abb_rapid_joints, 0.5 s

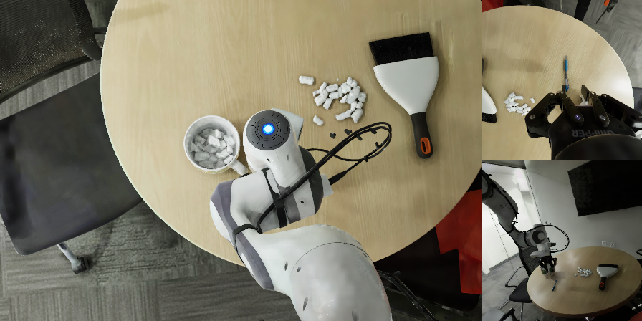R joints -5 22 9 -126 -10 141 -5, 528 33 114, -10 -6 -99, -28 96 -3, 43. Camera 366 109 1402, 16 -1 -99, -12 -99 -1
MoveAbsJ [-4.6,22.0,8.9,-125.6,-10.2,141.0,-5.4], vmax, fine, tool0;
g_MoveTo 43.4;

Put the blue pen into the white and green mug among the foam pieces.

MoveAbsJ [-5.2,32.7,8.3,-119.4,-11.6,144.0,-8.5], vmax, fine, tool0;
g_MoveTo 38.3;
